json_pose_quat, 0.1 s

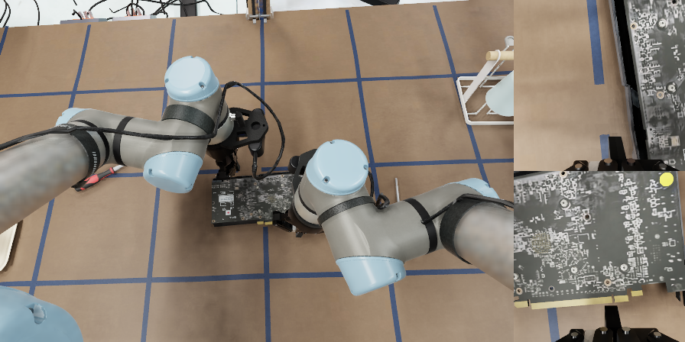R 397 -73 35, 1 12 -99, -7 -99 -12, 1. L 546 60 36, -1 -13 -99, -100 9 0, 1. Camera 180 -19 810, 42 3 -91, -2 -100 -5
{"right": {"position": [0.397, -0.073, 0.035], "rotation": [0.060, -0.997, 0.038, -0.004], "gripper": 0.001}, "left": {"position": [0.546, 0.060, 0.036], "rotation": [0.046, 0.675, -0.735, 0.043], "gripper": 0.001}}

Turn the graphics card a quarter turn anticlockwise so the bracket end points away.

{"right": {"position": [0.410, -0.088, 0.031], "rotation": [0.060, -0.996, -0.061, 0.002], "gripper": 0.000}, "left": {"position": [0.529, 0.073, 0.031], "rotation": [0.043, 0.747, -0.662, 0.046], "gripper": 0.000}}
